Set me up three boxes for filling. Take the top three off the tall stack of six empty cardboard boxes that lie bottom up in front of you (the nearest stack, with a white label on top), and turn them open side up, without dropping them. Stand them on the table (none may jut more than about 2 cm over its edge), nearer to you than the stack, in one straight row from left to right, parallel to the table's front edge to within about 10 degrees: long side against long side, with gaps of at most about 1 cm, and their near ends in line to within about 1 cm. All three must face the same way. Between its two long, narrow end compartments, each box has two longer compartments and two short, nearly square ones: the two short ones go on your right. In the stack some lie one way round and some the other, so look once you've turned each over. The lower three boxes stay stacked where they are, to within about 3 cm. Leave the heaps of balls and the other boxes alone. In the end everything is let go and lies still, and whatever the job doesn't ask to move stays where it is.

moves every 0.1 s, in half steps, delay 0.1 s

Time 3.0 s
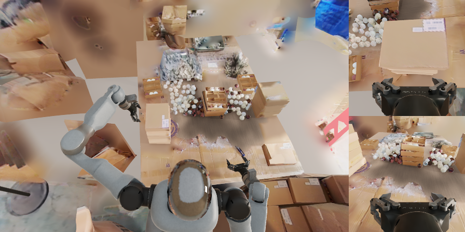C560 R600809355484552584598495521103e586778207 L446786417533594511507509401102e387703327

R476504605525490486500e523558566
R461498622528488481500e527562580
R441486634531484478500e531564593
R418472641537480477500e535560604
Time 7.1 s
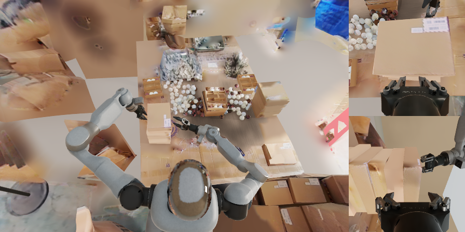C560 R499793413409501542499400500088e620780309 L456793418533594511508509401034e390704332

Re509486510 L521498500
Re509484510 L521502500
L523500500
L520500498
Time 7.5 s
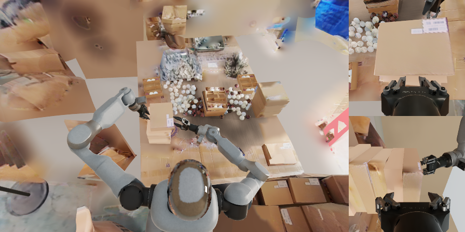C560 R499793413409501543499400500088e621779310 L460793418533594511508509401034e392702333

L516500499
L510500499
L510500499
L510500499e507484504
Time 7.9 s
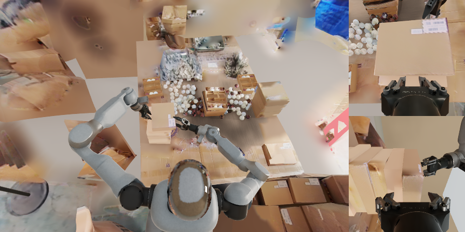C560 R499793413409501542499400500088e621778310 L462792419533594511508509401034e393701335

Re507488508 L513500500e509482504
Re507486508 L508500500
L508502500
L506502498
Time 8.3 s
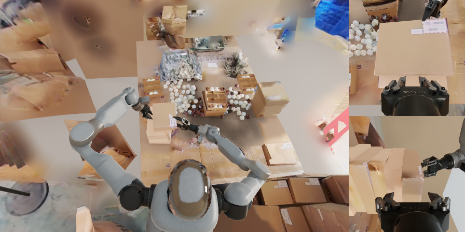C560 R499793413409501543499400500088e622777311 L464792419533594511508509401034e394699335

L502500499
hold
hold
hold
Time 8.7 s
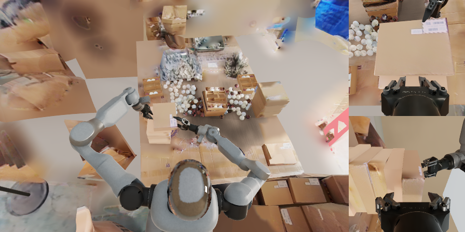C560 R499793413409501542499400500088e622777311 L465792419533594511508509401034e394699335

hold
hold
hold
R500500500500500500460
R500500500500500500460
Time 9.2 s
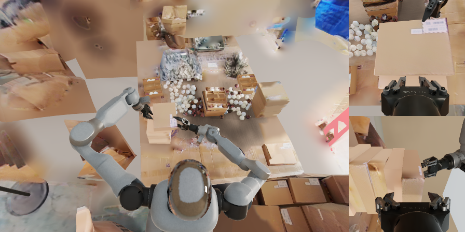C560 R499793413409501543499400500078e622777311 L465793419533594511508509401034e395699335

R500500500500500500460
R500500500500500500460
R500500500500500500460
R500502500500500500460
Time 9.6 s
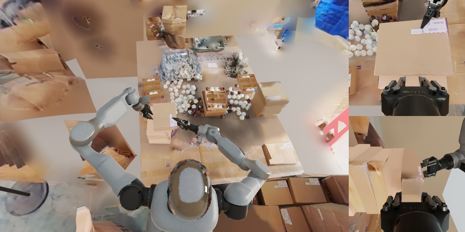C560 R499793413410501543499400500045e622777311 L465792419533594511508509401034e395699335

R500502500500500500460
R500502500500500500460
R500492500 L494494500
R500482500 L487488498
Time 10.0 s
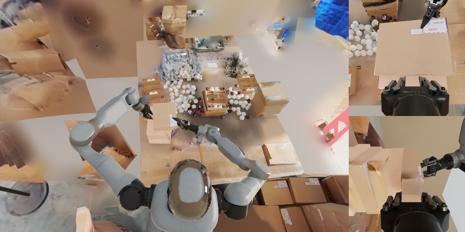C560 R499793413410501543499400500045e622777311 L465792418533594511507509401034e394699335

R499474498 L481484499
R499470498 L477484500
R500466500495500506490 L479484500
R502468501488502508490 L478484502
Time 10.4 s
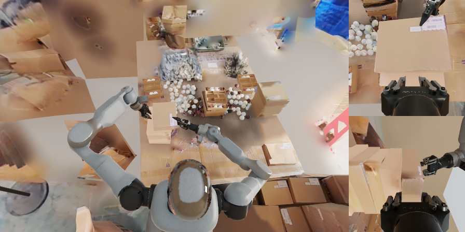C560 R499789413410501543500400502045e623776311 L461789418533594511507509401034e393698333

R502468499486504508490 L477484500
R501466498488504510490 L478484502e496484487
R501468496489504512490 L478484502e497482488
R503474497486504510490 L478484502
